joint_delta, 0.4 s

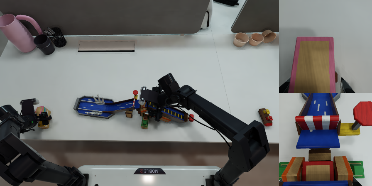R joints 35 102 77 -36 -25 -41, 319 0 116, 9 61 -79, 99 -14 0, 67. L joints 49 93 56 -27 21 37, 286 539 53, 49 7 -87, 13 -99 0, 56. Camera 2 7 865, 46 4 -89, 1 -100 -4

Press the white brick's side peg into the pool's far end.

R500500500500500500459 L495508499512498494495
